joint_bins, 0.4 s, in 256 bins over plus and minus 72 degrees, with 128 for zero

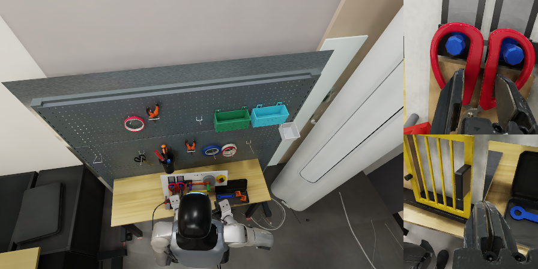R joints -9 -50 70 -5 44 -26 -22, 213 -85 126, 78 47 -42, 46 -88 -13, 0. L joints 14 5 -20 -6 3 -7 29, 271 134 160, 96 20 -17, 20 -98 -5, 30. Camera -149 -17 1328, 57 2 -82, 4 -100 0

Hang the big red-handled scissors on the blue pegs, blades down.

128 128 128 128 128 128 128 0 128 128 128 128 128 128 128 56
